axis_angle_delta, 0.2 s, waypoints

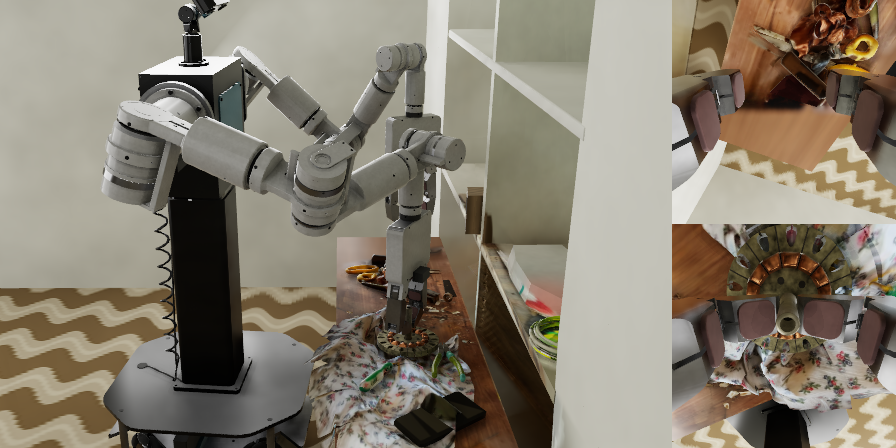R 515 -207 52, 0 0 -100, -43 -90 0, 4. L 514 306 164, 0 -1 -100, -87 -49 0, 101. Camera 514 -1776 889, -10 93 -34, 99 10 0

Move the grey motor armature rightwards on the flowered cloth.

right position: 0.0 0.0 0.3; rotation: 0.48 -0.86 0.15 0.1; gripper: 2.1
left position: -0.1 -0.1 -0.1; rotation: 0.49 0.86 0.14 0.2; gripper: 10.0
